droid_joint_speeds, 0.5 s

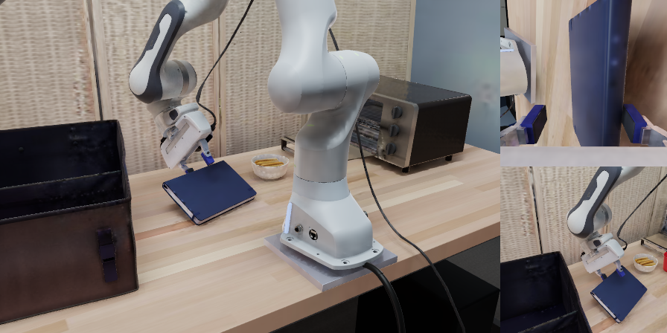R joints 6 25 11 -128 -3 108 141, 340 118 93, -68 -20 -71, 68 19 -70, 80. Camera -722 610 549, 80 -48 -36, -52 -86 0

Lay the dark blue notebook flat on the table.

[0.01, 0.08, -0.01, 0.05, -0.01, 0.03, 0.00, 0.00]
